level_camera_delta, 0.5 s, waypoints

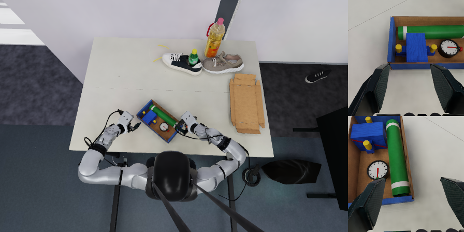R 56 894 281, -55 62 56, 72 1 70, 71. L -188 881 279, 52 62 59, 76 0 -66, 53. Camera 1000, 2 95 33, 100 -2 0

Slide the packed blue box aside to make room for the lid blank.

R396512457500491498465 L500500500500500500501
